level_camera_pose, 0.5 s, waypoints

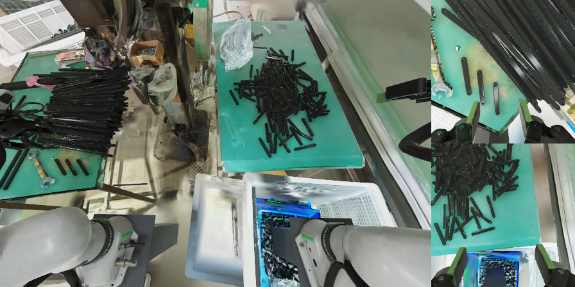R 457 315 273, 3 89 45, 100 -3 -1, 91. L -631 546 264, 2 100 4, 73 -4 68, 58. Camera 690, 0 90 43, 100 0 0
R614579318503589545600497499091 L342637316502600504573496568058

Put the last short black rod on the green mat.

L340635313500600500572500569057
